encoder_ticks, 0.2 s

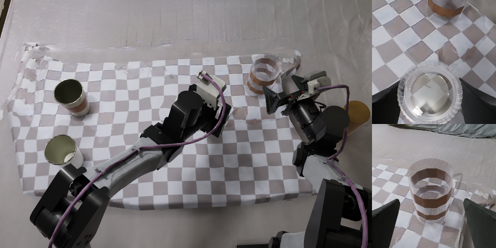R joints -18 90 34 57 -37 1, 428 -284 131, 95 32 2, 32 -95 -1, 86. L joints -42 107 67 14 3 -6, 386 -112 73, 64 -64 -42, -67 -74 11, 70. Camera 7 -23 855, 40 0 -92, -5 -100 -2
1841,3067,2439,2694,1625,2065,86,1574,3260,2814,2210,2082,1982,70

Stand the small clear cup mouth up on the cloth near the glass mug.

1841,3067,2439,2694,1625,2065,87,1617,3245,2834,2227,2153,1830,29
